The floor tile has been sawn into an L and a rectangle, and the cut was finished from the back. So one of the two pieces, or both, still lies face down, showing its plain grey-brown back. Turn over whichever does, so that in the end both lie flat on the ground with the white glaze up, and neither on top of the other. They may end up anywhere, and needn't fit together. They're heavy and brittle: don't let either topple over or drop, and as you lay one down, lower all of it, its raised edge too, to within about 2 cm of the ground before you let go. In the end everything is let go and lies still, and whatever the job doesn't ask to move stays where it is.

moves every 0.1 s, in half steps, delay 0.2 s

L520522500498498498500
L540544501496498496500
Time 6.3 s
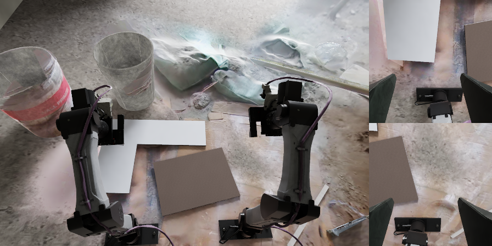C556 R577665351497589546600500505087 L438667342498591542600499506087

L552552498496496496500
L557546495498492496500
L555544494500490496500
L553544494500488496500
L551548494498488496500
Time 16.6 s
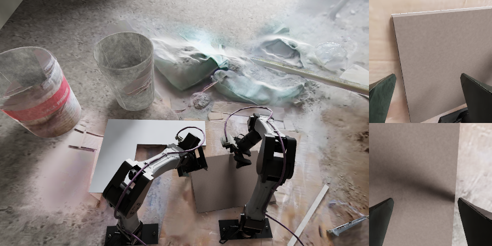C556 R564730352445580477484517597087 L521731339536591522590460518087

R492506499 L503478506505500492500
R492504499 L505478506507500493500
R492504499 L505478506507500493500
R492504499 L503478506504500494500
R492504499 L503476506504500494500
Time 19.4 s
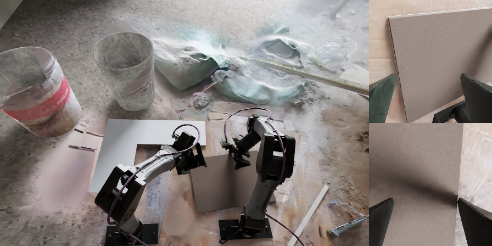C556 R563732352443578475483519597087 L521725341545585528585450518087

R518504431473506486500 L490492481498496478493
R516504423475510486500 L490492481498496478493
R515502417475512486500 L488494479498496476488
R515500413471516486500 L488496477498496476492
R517498413471518486500 L488500475496496478488
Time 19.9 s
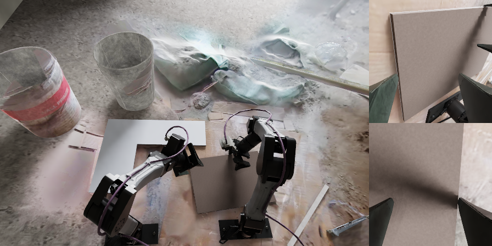C556 R563732349443579477484517597087 L518722339557575533574435520078

R519498415471518486500 L488500473496496478492
R519498415471518486500 L486502473496496478487
R519498413469520485500 L486504471496496476491
R519498411469520483500 L486508471496496476488
R519498411469520483500 L487510467494496477492
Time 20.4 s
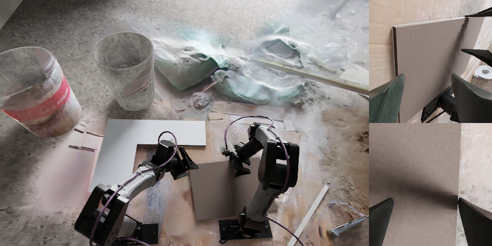C556 R562732341442578478489519598087 L515720336567564538562424521058

R519498409467520483500 L485512465494496477500
R520496403463522485500 L487510467496496478500
R520494403461520485500 L490510473493498483500
R516494399455518484500 L492512473491500487500
R510492397451516486500 L492512477495500488500
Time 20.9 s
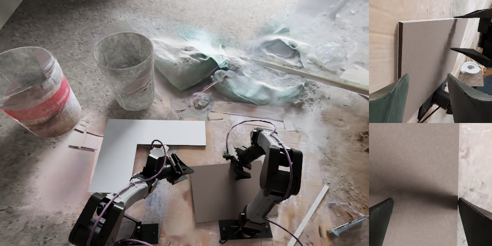C556 R564733339441580485495515599087 L511721332574553542549416522051

R509492392449516486500 L492512477497498488500
R507492390447516486500 L492512477495498490500
R505490384445516485500 L495510482495500492500
R504488380443516487500 L497506488494502496500
R502488380443516489500 L499508490494502498500
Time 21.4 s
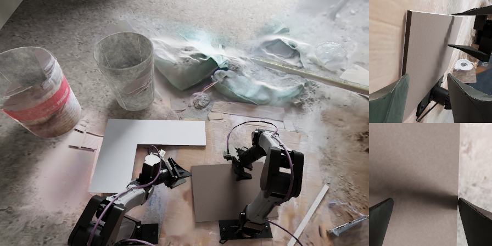C556 R564732339443581485497516599087 L510722329576548543542412522051

R500488380443516489500 L501508492
R498488381445514491500 L501508492
R498488381445514491500 L501508492
R498488381445514491500 L501508492
R498488381445514491500 L501508492
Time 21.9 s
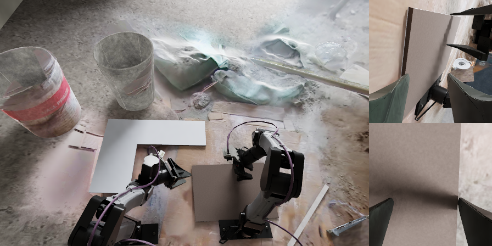C556 R565732338444581485497516599087 L510722329577547543541412523051

R498488381445514491500 L501508492
R497488383445514491500 L499508492
R497488383445514491500 L499508492
R498488381445514491500 L500508494
R498488381445514491500 L500508496
R498488381445514491500 L498508496
R498488381445514491500 L498508496
R497488383445514491500 L500508496
R498488381445514491500 L498508496
R498488381445514491500 L498508496
R498488381445514491500 L498508496
R498488381445514491500 L498508496
R498488381445514491500 L498508496
R498488381445514491500 L500506498
R498488381445514491500 L500506498
R498488381445514491500 L500504500
R497488383445514491500 L500504500
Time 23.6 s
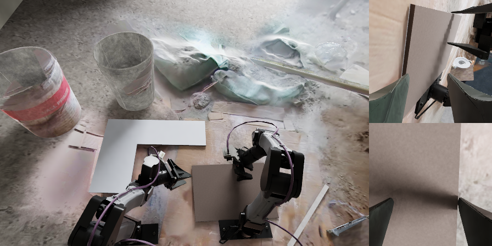C556 R565732338444581485497516599087 L510722328577548542541412524051

R498488381445514491500
R498488381445514491500
R498488381445514491500
R497488383445514491500
R498488381445514491500
R498488381445514491500
R498488381445514491500
R496490375441516491500 L517502509502500498537
R495492367437520491500 L535504519502502498537
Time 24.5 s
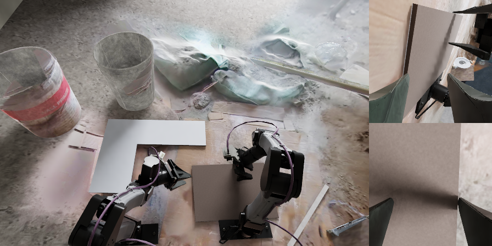C556 R565732338444581485497516599087 L510723328577548542541412524051

R493486369436520493500 L538508521498502500520
R491480369438520493500 L540500529
R490472371438520493500 L529486533506496498500
R492464371438520493500 L518484526506496498500
R492460373442520493500 L508486521506496498500
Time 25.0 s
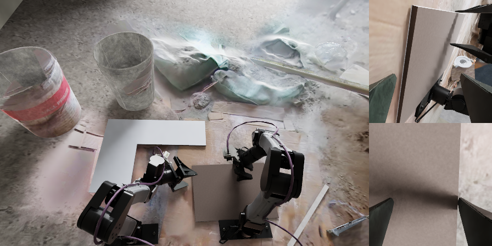C556 R565732338444581485498516599087 L515725330579548539541412524086

R492456373444520493500 L509486519506496498500
R492456373444520493500 L509488517506496500500
R494460373442520493500 L507490517
R494466373442520493500 L507490515
R494468375442520495500 L507488515
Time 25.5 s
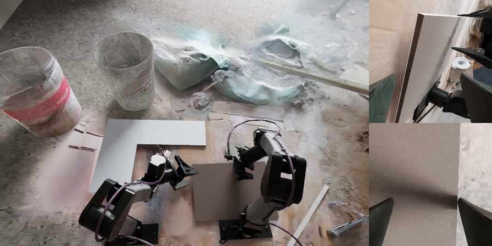C556 R565728338444582488498513599087 L515725330579547540540412524086

R494468377444518495500 L507488515
R494470379444518495500 L507488515
R494476379444518493500 L507488515
R494480379442518493500 L507488515
R494484379442518493500 L507490513
